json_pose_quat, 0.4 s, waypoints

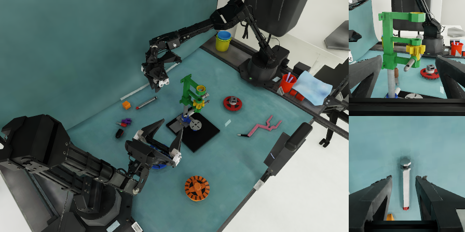R 255 6 58, -10 15 -98, -99 12 12, 25. L -29 174 218, 24 -96 17, -97 -24 0, 62. Camera -332 450 824, 43 -42 -80, -69 -72 0
{"right": {"position": [0.255, 0.006, 0.058], "rotation": [0.013, -0.657, 0.749, 0.089], "gripper": 0.025}, "left": {"position": [-0.029, 0.174, 0.218], "rotation": [0.470, 0.507, -0.398, 0.603], "gripper": 0.062}}

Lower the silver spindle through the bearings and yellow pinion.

{"right": {"position": [0.249, 0.011, 0.013], "rotation": [0.017, -0.658, 0.749, 0.078], "gripper": 0.024}, "left": {"rotation": [0.470, 0.506, -0.399, 0.604], "gripper": 0.063}}
